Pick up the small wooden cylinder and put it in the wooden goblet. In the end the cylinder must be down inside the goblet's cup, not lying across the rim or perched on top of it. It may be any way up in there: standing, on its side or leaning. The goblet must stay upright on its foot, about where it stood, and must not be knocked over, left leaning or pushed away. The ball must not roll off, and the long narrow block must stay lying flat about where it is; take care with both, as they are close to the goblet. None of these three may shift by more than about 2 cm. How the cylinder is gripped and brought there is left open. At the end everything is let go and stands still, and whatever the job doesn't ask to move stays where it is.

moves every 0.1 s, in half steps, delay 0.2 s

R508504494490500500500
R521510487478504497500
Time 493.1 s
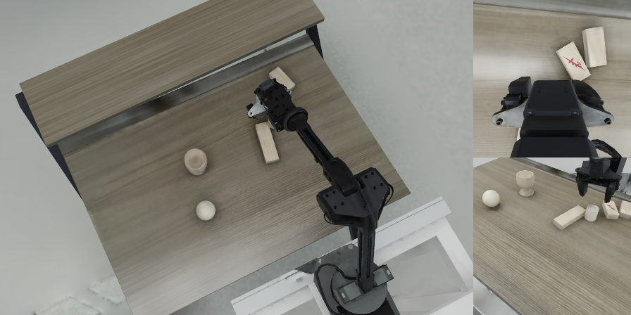C572 R516765362496597525413510451056

R531518483472506497500
R531522485470506499500
R533528489474506497500
R528528497480508497500
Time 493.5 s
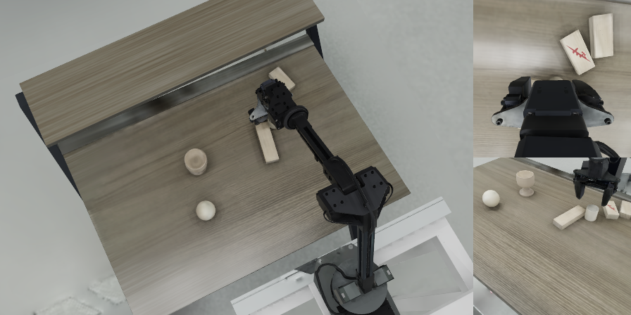C572 R519767358499599510414505449056

R518524499488506499500
R512522503496504502500
R510512502
R510506502
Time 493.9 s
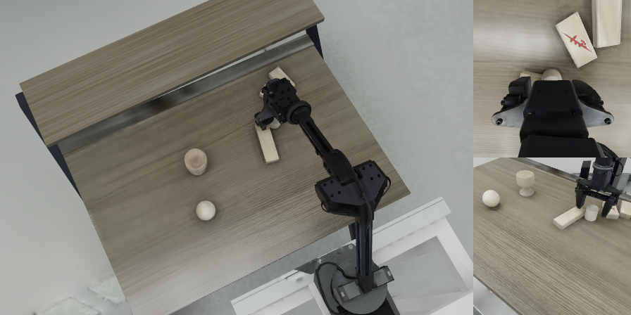C572 R521771357501600503413502450056

R508506502
R510506502
R510506502
R508506502
R508504500
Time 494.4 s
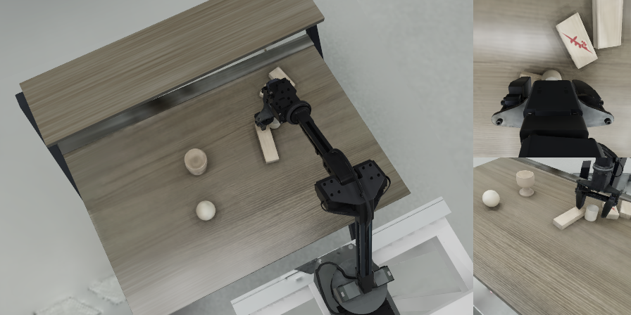C572 R521771357501600503413502450056

R504502500
hold
hold
hold
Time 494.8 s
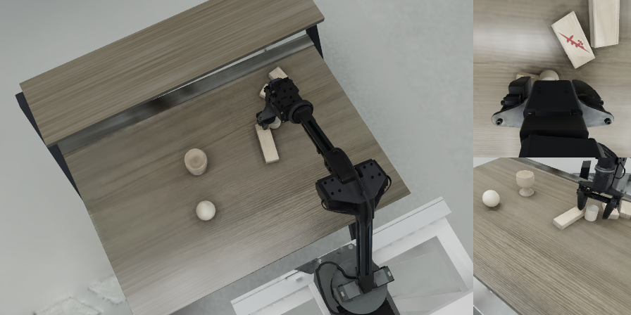C572 R522772358500600502413501451056

R500500500498500500460
R500500500498500500460
R502500500500500498460
R500498500500500498472
R500498502500500500472
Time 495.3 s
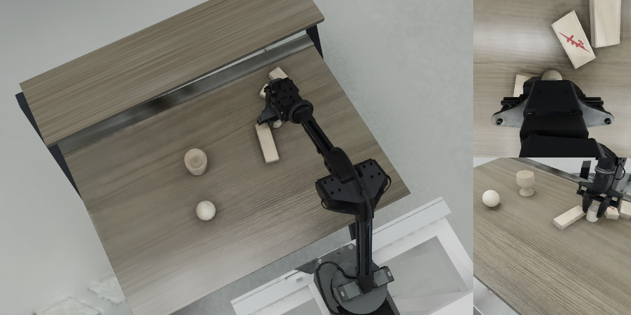C572 R522772357500600502413501451029

R500498500500500500472
R500478500
R500458500
R484428491
R467400486
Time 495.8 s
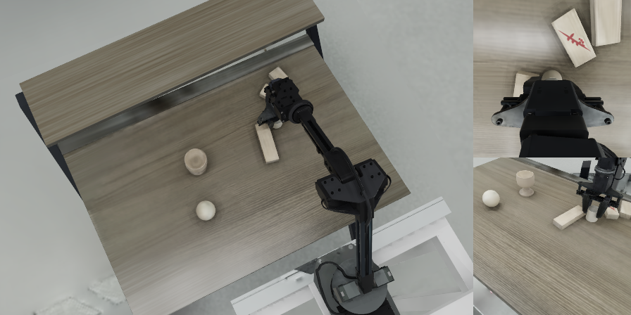C572 R522771356501600499413501451028

R431412467
R396436445
R379458432502492500490
R375468428502492500490
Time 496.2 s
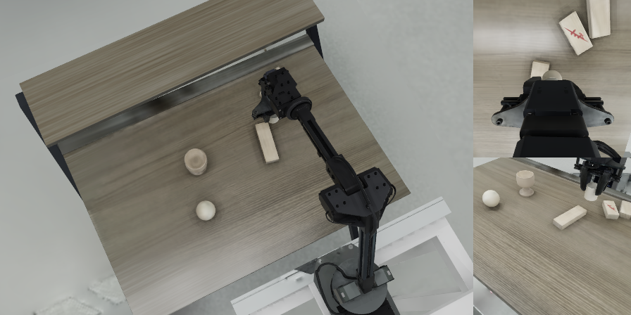C572 R514756352501600500411501454028

R377480428502494500490
R377490426502492500490
R393504433502492500490
R411516440500494500490
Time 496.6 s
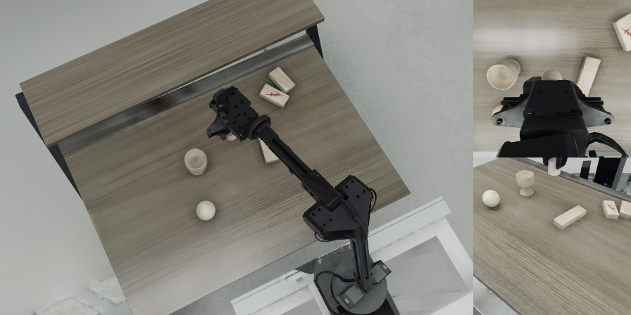C572 R491750340499600502411500454028

R442518459
R467518476
R483510487
R490502494
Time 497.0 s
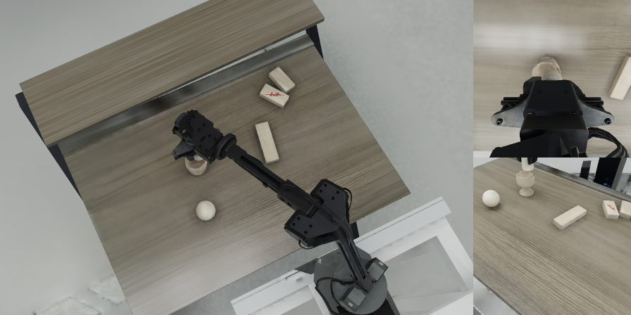C572 R480754332500600501412500452028

R490500496
R490498494
R492498494
R494496498
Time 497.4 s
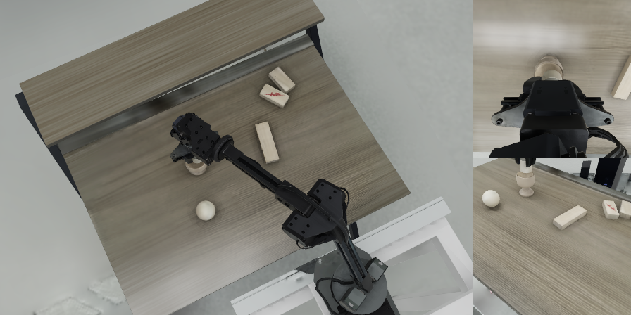C572 R479755331500600501412501452028

hold
hold
hold
hold
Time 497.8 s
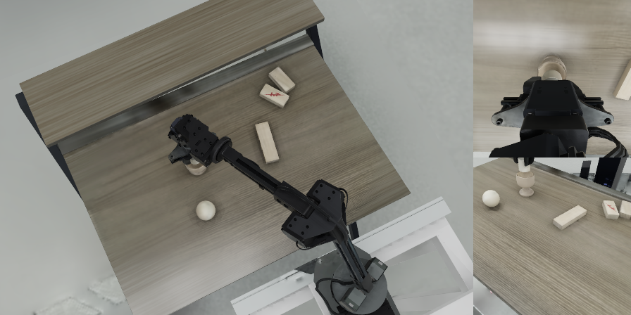C572 R478755331500600501412500452028

hold
R502512500
R502524498
R504530496
R506536494
R504530496
R504524498
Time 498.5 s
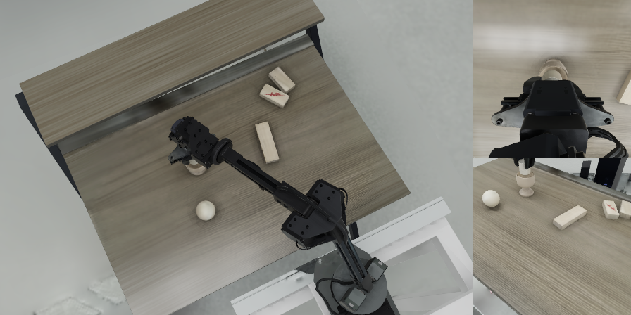C572 R478758331498600502412499452028

R504516496
R504508496
R506506498
R504506496
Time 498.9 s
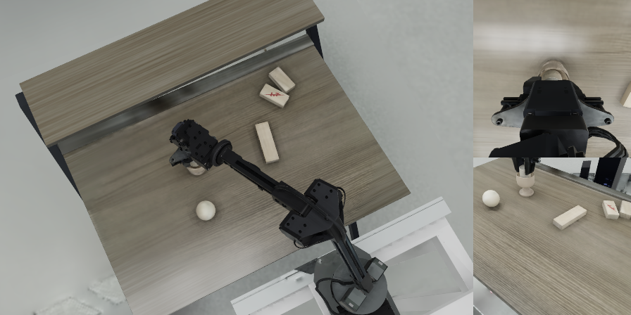C572 R478761331498600502412499452028

R504506496
R504504498
hold
hold
hold
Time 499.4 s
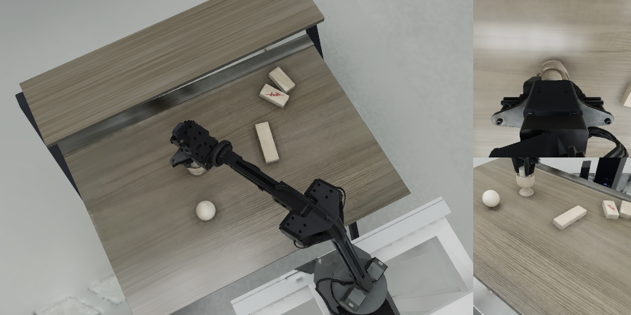C572 R478761331499600502412500452028

hold
hold
R500500500500500500517
R500500500500500500517
R500500500500500500514
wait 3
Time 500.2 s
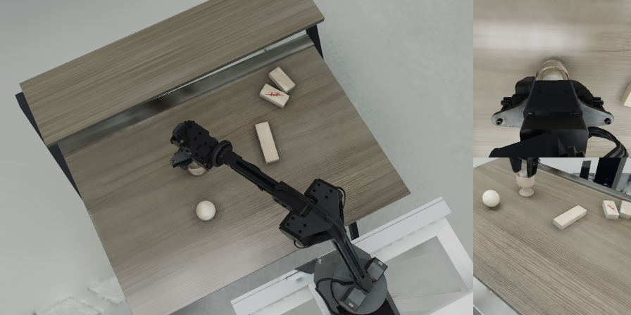C572 R478761331499600502412500452044

hold
R500482498
R500464500
R498442502
R496422502
R496426502
R498442502
